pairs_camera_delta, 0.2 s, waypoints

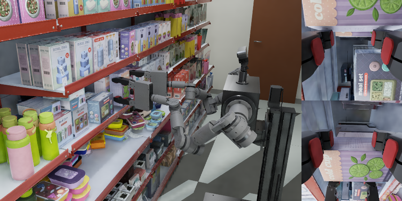R -167 -132 2152, -98 -6 21, 1 94 34, 106. L -230 -77 2007, -81 -20 55, -3 95 31, 106. Base. Camera 774, 0 -94 -34

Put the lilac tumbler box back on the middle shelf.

R: position x=-11 y=+1 z=+5 rotation rx=+0.1 ry=+0.0 rz=+0.0 | L: position x=-10 y=+2 z=+5 rotation rx=+0.1 ry=+0.0 rz=+0.0 | base forward=+0 left=+0 turn_left=+0.0
